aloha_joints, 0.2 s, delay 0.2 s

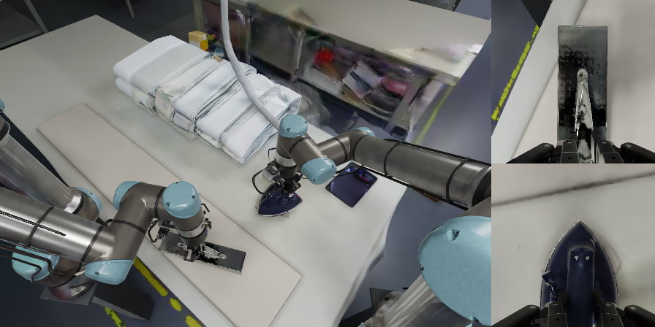R joints 123 -80 111 -120 -90 77, 350 -129 119, 0 0 -100, 69 72 0, 32. L joints -4 -94 126 -122 -90 3, 102 109 118, 0 0 -100, 99 -13 0, 17. Camera -165 -65 918, 61 8 -79, 12 -99 0
[-0.076, -1.639, 2.198, -2.132, -1.573, 0.054, 0.20, 2.155, -1.400, 1.934, -2.099, -1.572, 1.353, 0.37]

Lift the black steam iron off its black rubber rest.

[-0.076, -1.639, 2.198, -2.132, -1.573, 0.054, 0.00, 2.163, -1.385, 1.939, -2.122, -1.571, 1.358, 0.00]
